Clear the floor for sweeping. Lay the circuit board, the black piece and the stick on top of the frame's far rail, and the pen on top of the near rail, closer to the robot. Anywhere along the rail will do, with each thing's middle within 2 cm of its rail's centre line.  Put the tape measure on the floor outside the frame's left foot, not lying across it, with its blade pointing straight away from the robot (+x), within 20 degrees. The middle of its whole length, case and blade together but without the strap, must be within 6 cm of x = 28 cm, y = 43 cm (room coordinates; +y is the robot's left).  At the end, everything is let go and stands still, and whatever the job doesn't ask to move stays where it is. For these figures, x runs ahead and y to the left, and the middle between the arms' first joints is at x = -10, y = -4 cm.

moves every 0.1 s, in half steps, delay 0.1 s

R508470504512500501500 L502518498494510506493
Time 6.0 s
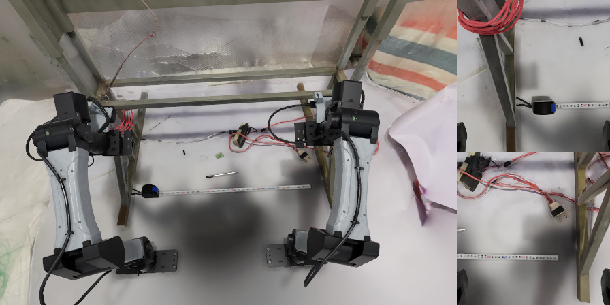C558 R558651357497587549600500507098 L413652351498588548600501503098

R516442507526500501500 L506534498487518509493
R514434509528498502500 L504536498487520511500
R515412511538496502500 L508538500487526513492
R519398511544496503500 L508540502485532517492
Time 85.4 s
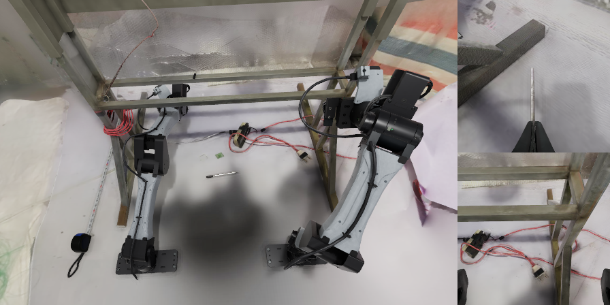C558 R570622362496557582600500504098 L419714447439553558570503571001

L556412433516492507499
L541426452518492507499
L539432450518492507499
L537436440516492507499
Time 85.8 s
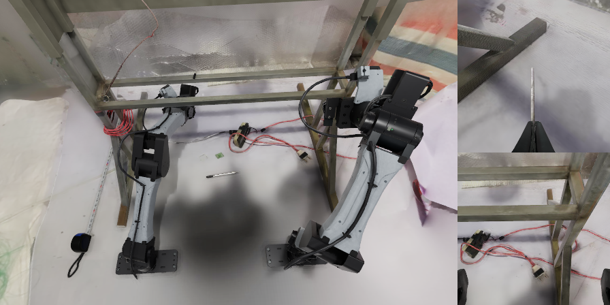C558 R570622362496557582600500504098 L427708437437552558570505571001

L544436428514492507499
L537432452518494505499
L535432450518494505499
L532438438514494507499
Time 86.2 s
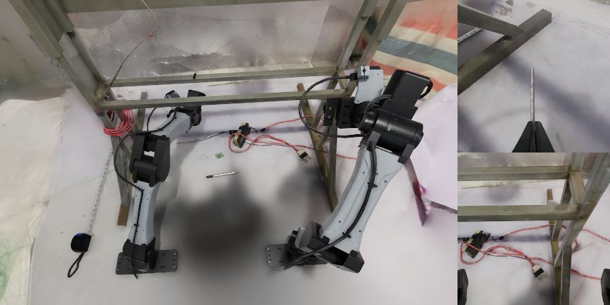C558 R570622362496557582600500504098 L433706427436552557570506572001

L536442426512494507499
L533442446514496505499
L533436446518498505499
L528436437518498505499
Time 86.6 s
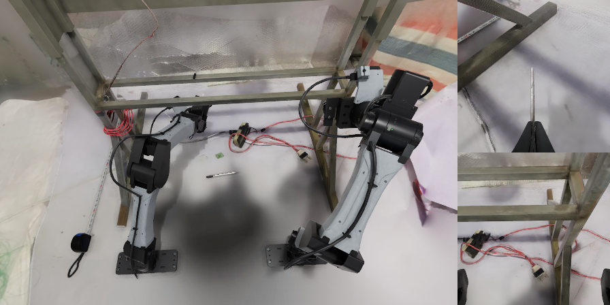C558 R570622362496557582600500504098 L438704417436552556570509571001

L532434424516498505499
L529436448518498505499
L527434449520498503499
L522438439518500505499
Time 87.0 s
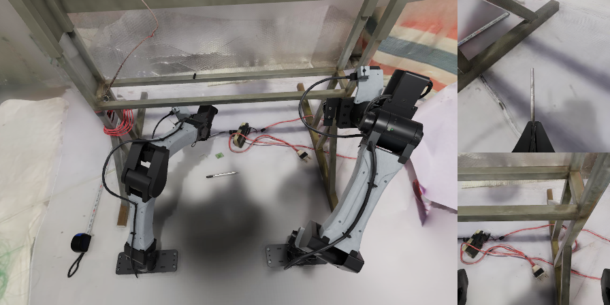C558 R570622362496557582600500504098 L442700407436551558571509570001

L524434423516500505499
L521436447518500505499
L519432451520500503499
L515434441518502503499
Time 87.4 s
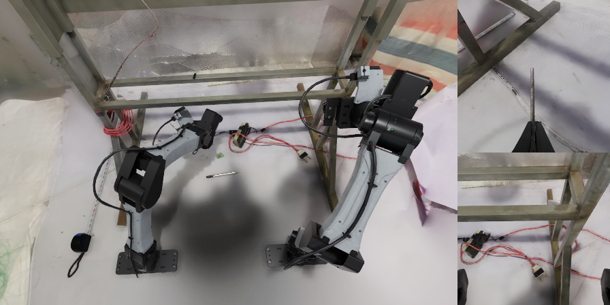C558 R570622362496557582600500504098 L446695397437550560573510568001

L518428427516504503499
L517434449518504503499
L515420441520506501499
L513414419518508503499
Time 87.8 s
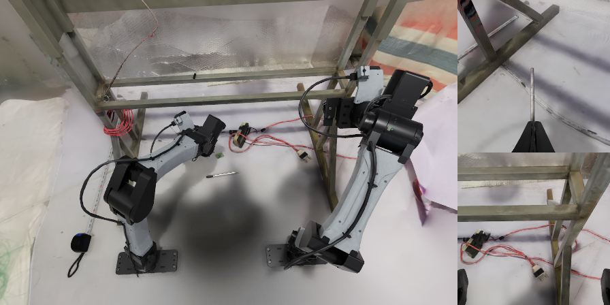C558 R570622362496557582600500504098 L448689387439549563575509565001

L518390403518512503499
L517372407524514499499
L510360422528512496499
L508354432528512494499
